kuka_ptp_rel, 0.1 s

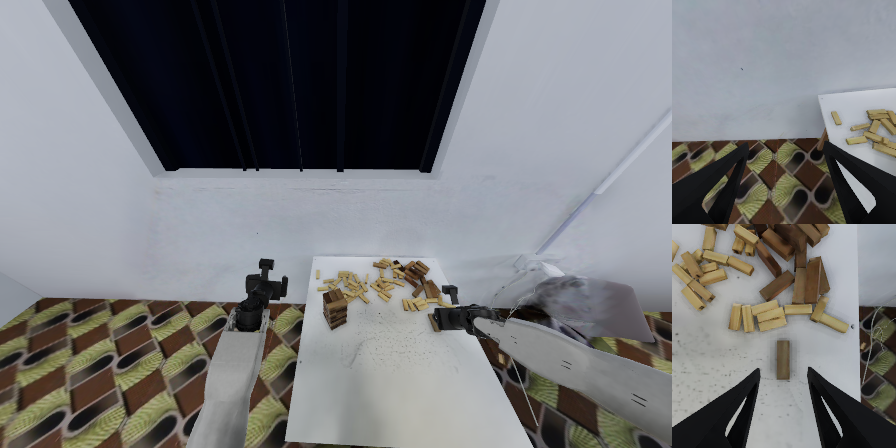R joints -21 -70 54 112 -96 -28 -42, 497 -327 76, 50 3 -87, 4 -100 -1, 55. L joints -8 10 4 -116 1 46 1, 581 303 187, 89 8 -46, 1 -99 -15, 89. Torso joints -485. Base. Camera 154 61 769, 79 1 -61, 1 -100 0

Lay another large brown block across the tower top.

R: PTP_REL {A1 0.00, A2 0.24, A3 0.00, A4 -0.51, A5 0.44, A6 0.17, A7 0.24}
R: GRIP(56.2)
